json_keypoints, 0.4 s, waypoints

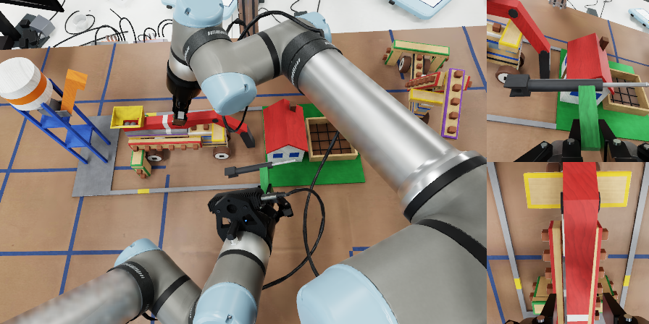R 607 171 192, -1 34 -94, -100 -2 1, 43. L 405 -33 199, 77 -20 -60, 2 -94 34, 18. Camera 192 -19 828, 41 5 -91, 0 -100 -5
{"right": {"points": [608.7, 130.1, 304.7, 638.9, 171.7, 191.8, 575.7, 170.6, 192.1]}, "left": {"points": [312.8, -8.9, 271.9, 405.5, -51.2, 205.8, 404.9, -15.1, 192.9]}}

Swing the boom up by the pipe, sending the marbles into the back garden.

{"right": {"points": [609.3, 138.7, 280.8, 639.6, 180.0, 167.8, 576.3, 178.9, 168.2]}, "left": {"points": [312.7, -9.0, 271.9, 405.4, -42.7, 202.7, 405.0, -23.9, 196.0]}}
